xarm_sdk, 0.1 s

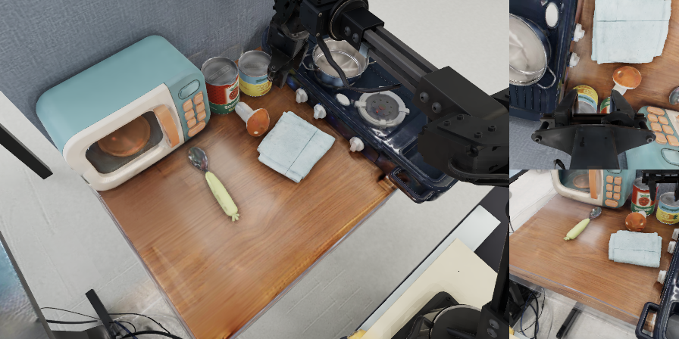R 439 -87 120, 18 -3 -98, -29 96 -8, 44. Camera 154 198 545, 36 -29 -89, -61 -79 1
arm.set_servo_cartesian([439.3, -86.5, 120.1, -175.4, 9.6, -162.6])
arm.set_gripper_position(666)

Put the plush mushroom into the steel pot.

arm.set_servo_cartesian([445.2, -65.0, 107.3, -176.7, 10.7, -164.8])
arm.set_gripper_position(681)
